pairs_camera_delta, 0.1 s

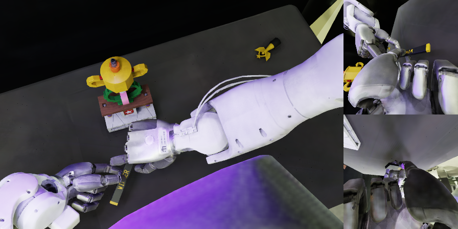R -96 115 711, -43 47 77, 88 39 25, 27, tips -30 -78 200, -25 -110 197, -14 -76 99, 6 -79 90, 22 -88 79. L -111 144 715, 95 12 27, -28 2 96, 5, tips -39 89 191, -37 101 189, -18 73 100, 1 74 93, 22 80 85. Camera 789, 0 -38 -93

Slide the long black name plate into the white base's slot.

R: position x=+3 y=-2 z=-4 rotation rx=-0.4 ry=+0.3 rz=+0.3 grip=+3 thumb thumb_x=+0 thumb_y=-1 thumb_z=+0 index index_x=+0 index_y=+1 index_z=+0 | L: position x=+1 y=-1 z=-1 rotation rx=+0.2 ry=-0.3 rz=+1.0 grip=-5 thumb thumb_x=+0 thumb_y=+0 thumb_z=+0 ring ring_x=+0 ring_y=+0 ring_z=+0
